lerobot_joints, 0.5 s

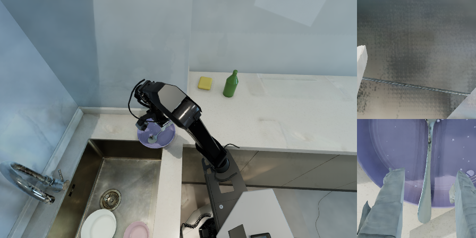R joints -52 97 -76 56 18 -86, 221 -528 289, -1 0 -100, 59 -81 0, 39. L joints 3 1 -1 -1 -3 0, 145 330 346, 94 0 -35, -1 -100 -3, 101. Camera 192 -59 964, -8 -59 -80, -99 13 0
{"right_j1.pos": -52.0, "right_j2.pos": 96.7, "right_j3.pos": -75.9, "right_j4.pos": 55.5, "right_j5.pos": 17.8, "right_j6.pos": -86.3, "right_grip.pos": 39, "left_j1.pos": 3.3, "left_j2.pos": 0.7, "left_j3.pos": -1.5, "left_j4.pos": -0.8, "left_j5.pos": -3.2, "left_j6.pos": 0.3, "left_grip.pos": 100}

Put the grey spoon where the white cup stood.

{"right_j1.pos": -51.8, "right_j2.pos": 98.2, "right_j3.pos": -71.5, "right_j4.pos": 49.8, "right_j5.pos": 18.2, "right_j6.pos": -86.7, "right_grip.pos": 39, "left_j1.pos": 3.3, "left_j2.pos": 0.7, "left_j3.pos": -1.5, "left_j4.pos": -0.8, "left_j5.pos": -3.2, "left_j6.pos": 0.3, "left_grip.pos": 100}
